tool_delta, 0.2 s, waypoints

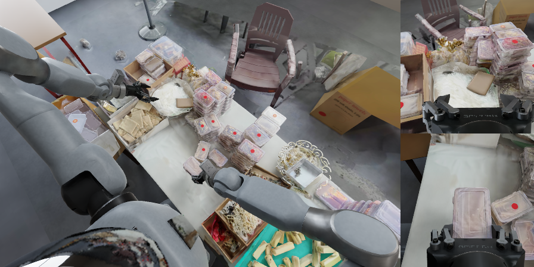R -14 900 210, -36 86 35, 70 0 71, 65. L -241 798 600, 61 68 41, 56 0 -83, 91. Camera 1067, 0 91 42, 100 0 0

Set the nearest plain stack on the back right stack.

R500508500503500493488 L496538498495501503501
